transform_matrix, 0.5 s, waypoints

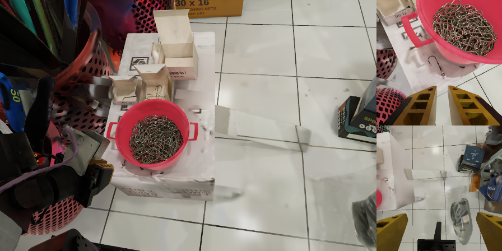R 273 -272 310, 46 1 -89, 1 -100 -1, 94. L 189 244 58, 58 -28 -76, -40 -92 4, 14. Camera 65 3 547, 45 14 -88, 15 -99 -8
right matrix: 0.888 0.005 0.460 0.273 -0.002 -1.000 0.015 -0.272 0.460 -0.014 -0.888 0.310; gripper: 0.094
left matrix: 0.711 -0.397 0.580 0.189 -0.281 -0.917 -0.283 0.244 0.645 0.038 -0.764 0.058; gripper: 0.014

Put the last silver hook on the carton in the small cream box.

right matrix: 0.888 0.006 0.460 0.273 -0.002 -1.000 0.015 -0.271 0.460 -0.014 -0.888 0.310
left matrix: 0.642 -0.423 0.640 0.204 -0.300 -0.906 -0.299 0.239 0.706 0.000 -0.708 0.050
